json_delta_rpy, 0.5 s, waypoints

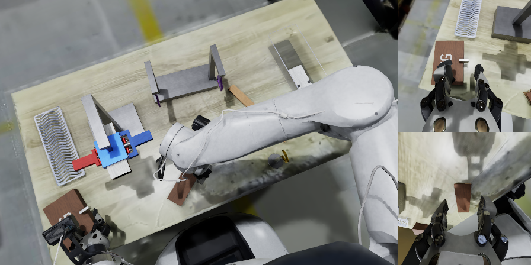R 342 -49 65, 0 -2 -100, -80 -60 1, 71. L 326 267 84, 78 16 -60, 20 -98 0, 49. Camera 219 -15 908, 24 -11 -96, -40 -91 0

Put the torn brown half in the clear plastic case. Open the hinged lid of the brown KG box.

{"right": {"position": {"x": 2.5, "y": -0.3, "z": -51.0}, "rotation": {"roll": 0.4, "pitch": 0.0, "yaw": -0.3}, "grip": 0.60}, "left": {"position": {"x": 35.5, "y": 8.0, "z": -25.9}, "rotation": {"roll": 0.0, "pitch": -0.1, "yaw": 0.0}, "grip": 0.42}}
